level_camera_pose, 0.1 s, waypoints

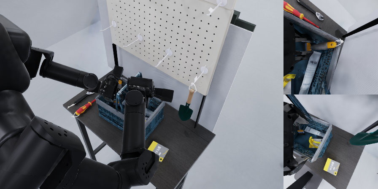R 12 823 651, 8 97 22, -21 23 -95, 106. L -137 934 805, 6 87 49, 96 8 -25, 32. Camera 1013, 0 75 66, 100 0 0
R503706413508597522479523405106 L466733451506587549596508475032

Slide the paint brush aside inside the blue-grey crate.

R502709417508597521479522405106 L466735452506587548596508474031
